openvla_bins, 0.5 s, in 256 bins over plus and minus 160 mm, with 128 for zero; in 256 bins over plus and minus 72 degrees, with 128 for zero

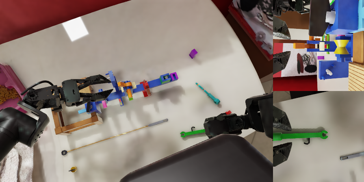R 304 166 867, -24 29 93, -17 -95 25, 28. L -97 -19 741, 90 -19 39, -30 -92 24, 29. Camera 942, 0 -24 -97

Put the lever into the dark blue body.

122 138 154 127 128 126 76 128 128 128 128 128 128 81
